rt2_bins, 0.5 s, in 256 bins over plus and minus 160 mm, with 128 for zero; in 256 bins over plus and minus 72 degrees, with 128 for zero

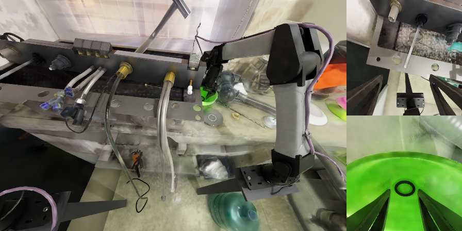R 436 -275 31, 1 10 -100, -33 -94 -9, 53. L 271 442 314, 45 -1 -89, 1 -100 2, 90. Camera -17 -15 463, 59 -13 -80, -13 -99 6

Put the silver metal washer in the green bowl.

0 128 128 128 128 128 128 105 128 128 128 128 128 128 0
